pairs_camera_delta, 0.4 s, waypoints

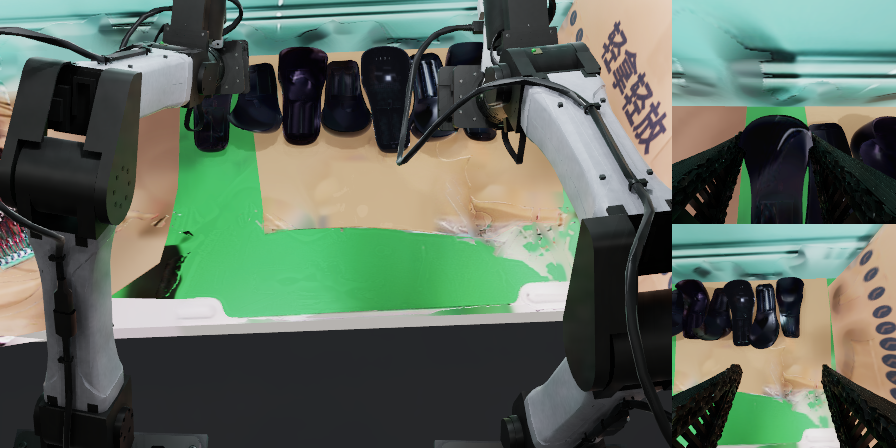R 174 -138 984, -1 -5 100, 100 0 1, 83. L -169 -213 1156, -2 -22 98, 100 -3 1, 66. Camera 931, 0 -51 -86

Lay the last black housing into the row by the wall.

R: grip=+1 | L: position x=+3 y=+6 z=+2 rotation rx=-0.6 ry=+0.1 rz=-1.1 grip=-18
